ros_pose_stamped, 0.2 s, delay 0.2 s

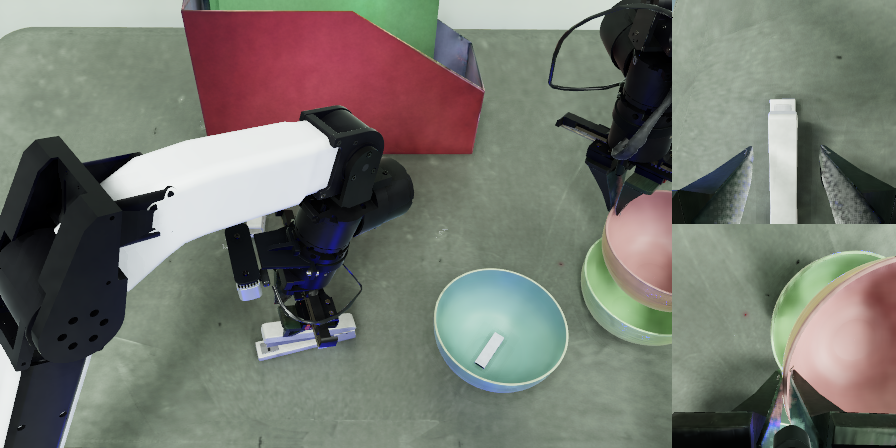R 347 -307 150, -8 -9 -99, -71 -70 12, 3. L 250 59 70, -8 31 -95, 96 28 1, 41. Camera -111 -6 691, 62 1 -78, 2 -100 0
right_pose: {position: {x: 0.3473, y: -0.3074, z: 0.1504}, orientation: {x: 0.920, y: -0.386, z: -0.021, w: 0.056}}
right_gripper: {position: 0.0032}
left_pose: {position: {x: 0.2499, y: 0.0588, z: 0.0702}, orientation: {x: -0.590, y: -0.791, z: -0.101, w: 0.126}}
left_gripper: {position: 0.0414}

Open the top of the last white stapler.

right_pose: {position: {x: 0.3473, y: -0.3075, z: 0.1504}, orientation: {x: 0.920, y: -0.386, z: -0.022, w: 0.057}}
right_gripper: {position: 0.0000}
left_pose: {position: {x: 0.2440, y: 0.0627, z: 0.0740}, orientation: {x: -0.589, y: -0.790, z: -0.101, w: 0.139}}
left_gripper: {position: 0.0420}
